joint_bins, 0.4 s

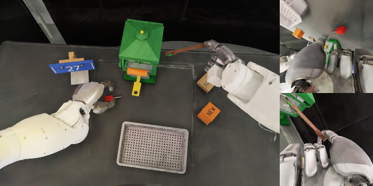R joints 122 -33 -59 83 76 -24 1, 639 -200 221, 75 64 -17, -4 30 95, 9, tips -43 -85 194, -42 -101 194, -25 -77 96, -5 -80 91, 13 -87 82. L joints 95 -36 -46 89 -58 -36 -16, 511 121 57, 19 -44 -88, 97 23 10, 31, tips -46 75 196, -45 114 196, -25 77 98, -4 79 93, 14 85 83. Camera 237 13 950, 30 0 -95, 1 -100 0

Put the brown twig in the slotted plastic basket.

174 160 79 150 174 107 80 0 128 128 128 128 128 128 128 128 128 128 128 128 128 128 128 128 128 128 128 128 128 128 90 128 128 128 128 128 128 128 128 128 128 128 128 128 128 128
